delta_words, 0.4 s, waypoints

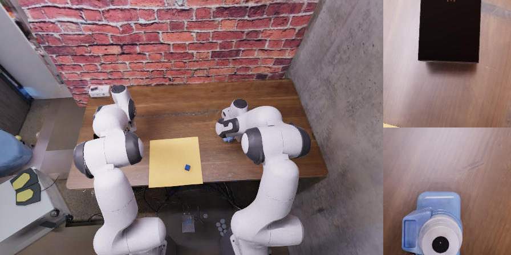R 206 1168 697, -3 100 4, -43 -5 90, 77. L -373 1092 727, -1 100 0, -30 0 95, 76. Camera 1238, -2 85 53, 100 3 0

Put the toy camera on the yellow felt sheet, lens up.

R left 10 down 42 near 15 tipnear 2 ccw 1 tipright 2 open 1 L right 0 open 2
